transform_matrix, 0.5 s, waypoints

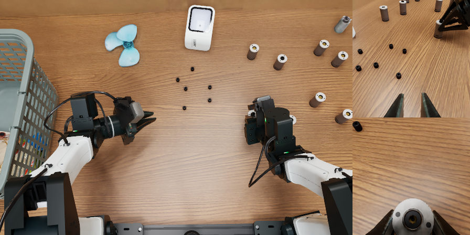R 331 -177 42, 71 17 -68, 22 -97 0, 30. L 310 123 126, 34 -87 -37, -93 -37 2, 13. Camera 33 29 902, 33 3 -94, -1 -100 -4
right matrix: 0.665 0.224 0.713 0.331 0.150 -0.975 0.166 -0.177 0.732 -0.003 -0.681 0.042; gripper: 0.030
left matrix: 0.150 -0.929 0.337 0.310 -0.334 -0.369 -0.868 0.123 0.931 0.018 -0.366 0.126; gripper: 0.013

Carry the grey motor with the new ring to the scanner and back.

right matrix: 0.630 0.386 0.674 0.329 0.259 -0.923 0.286 -0.148 0.732 -0.006 -0.681 0.089; gripper: 0.018
left matrix: 0.151 -0.929 0.338 0.310 -0.334 -0.370 -0.867 0.123 0.930 0.018 -0.366 0.126
